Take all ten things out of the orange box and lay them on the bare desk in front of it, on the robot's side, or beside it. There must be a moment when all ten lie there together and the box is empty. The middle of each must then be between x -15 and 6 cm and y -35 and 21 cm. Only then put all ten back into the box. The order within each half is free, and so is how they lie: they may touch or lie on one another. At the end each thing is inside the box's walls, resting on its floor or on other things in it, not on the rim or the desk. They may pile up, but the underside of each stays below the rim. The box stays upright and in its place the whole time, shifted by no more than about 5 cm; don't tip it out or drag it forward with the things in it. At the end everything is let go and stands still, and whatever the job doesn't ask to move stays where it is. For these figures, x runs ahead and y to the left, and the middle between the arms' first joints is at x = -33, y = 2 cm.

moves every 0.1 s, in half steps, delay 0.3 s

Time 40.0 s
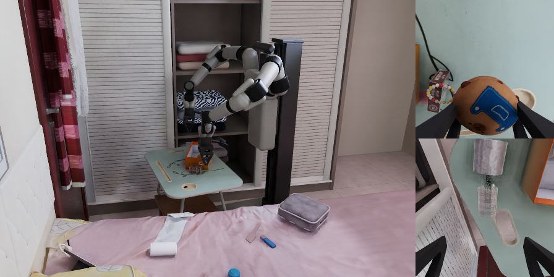C519 R469676784499600504500504400078e519564812 L496686676498600501518501402046e551582636

L512544447500498500490
L515554437
L511534459
L509534469
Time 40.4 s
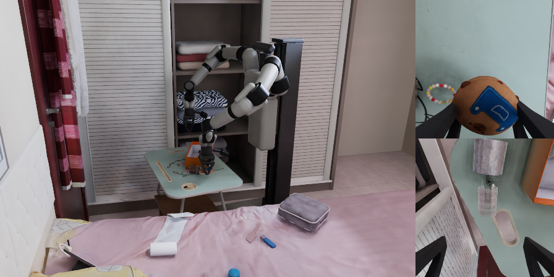C519 R469676784499600504500504400078e519564812 L497693667499600501520501402046e552585635

L504540474
L506538479
L507524492
L500508500500500500524
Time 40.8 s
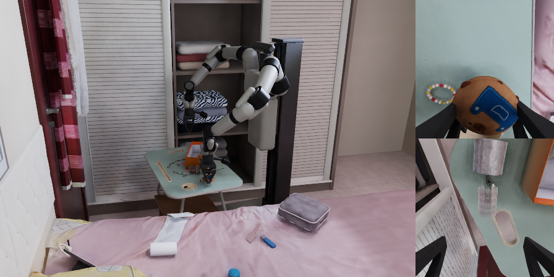C519 R469676784499600504500504400078e519564812 L499701659499600500521501402046e552589634

L498502495500500500524
L500484494500500500521
L500466494498500499505
L502432494
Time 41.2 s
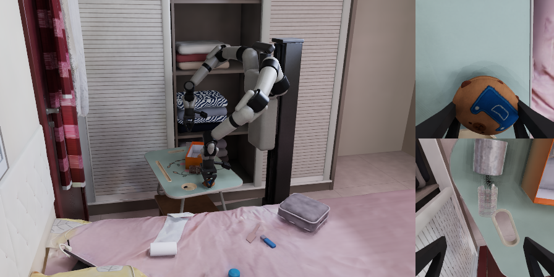C519 R469676784499600504500504400078e519564812 L500705658500600501521501402056e552591634

L499406491
L499388487
L500382483
L513394454497498501505
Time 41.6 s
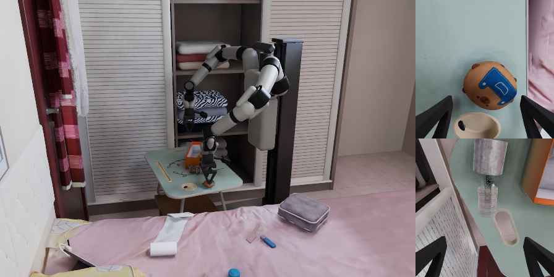C519 R469676784499600504500504400078e519564812 L499693659500600502521501402069e555584633

L525410424497498501505
L532424403500498500509
L534430399499498502507
L517458432
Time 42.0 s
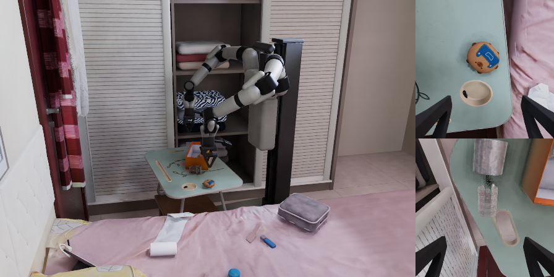C519 R469676784499600504500504400078e519564812 L502673653501600501521500402072e562570632

L508484469
L501500496
hold
hold
